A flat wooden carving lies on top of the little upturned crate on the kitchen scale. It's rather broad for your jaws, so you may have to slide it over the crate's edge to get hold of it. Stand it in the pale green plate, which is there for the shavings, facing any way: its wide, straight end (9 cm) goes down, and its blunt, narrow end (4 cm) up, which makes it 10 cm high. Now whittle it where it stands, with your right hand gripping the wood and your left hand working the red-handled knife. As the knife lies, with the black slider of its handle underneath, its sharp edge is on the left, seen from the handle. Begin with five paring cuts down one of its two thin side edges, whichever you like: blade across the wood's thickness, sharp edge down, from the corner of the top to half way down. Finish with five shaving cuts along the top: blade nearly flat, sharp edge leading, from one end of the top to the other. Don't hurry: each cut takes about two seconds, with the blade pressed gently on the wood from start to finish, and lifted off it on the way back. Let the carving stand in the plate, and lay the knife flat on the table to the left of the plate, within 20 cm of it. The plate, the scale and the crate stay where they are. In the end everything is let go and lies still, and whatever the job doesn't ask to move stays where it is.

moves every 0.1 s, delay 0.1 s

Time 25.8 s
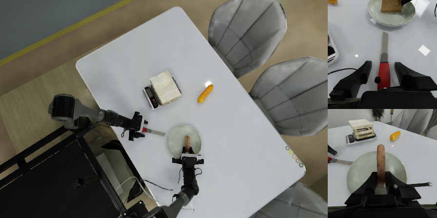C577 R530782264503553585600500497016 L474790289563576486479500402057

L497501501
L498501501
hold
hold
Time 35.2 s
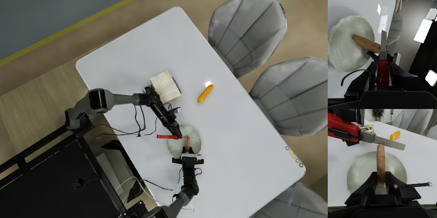C577 R530782264502553585600501497016 L518760276557533425531407483027

L498511499
L498513499
L498514499
L497514500
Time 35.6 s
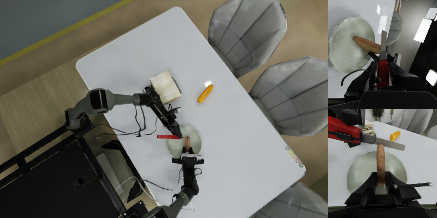C577 R530782264502553585600501497016 L518761276557532425530406483027

L497515500
L496515500
L497513500
L497512500
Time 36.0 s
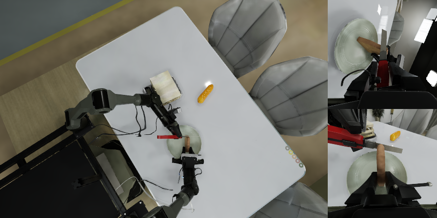C577 R530782264502553585600501497016 L518765277557533425531407482027

L497511500
L497510501
L497510501
L497510501
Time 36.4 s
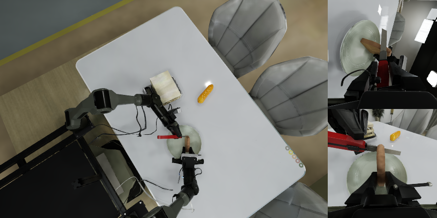C577 R530782264502553585600501497016 L518768277557534425532407482027

L496510501
L496509501
L496509501
L497508501
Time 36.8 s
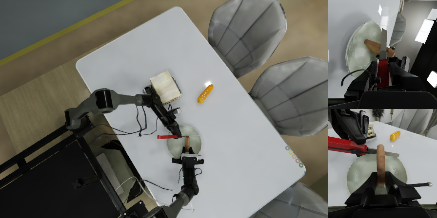C577 R530782264502553585600501497016 L518771278557534425532407482027

L497503507
L497498514
L496481510
L497465507
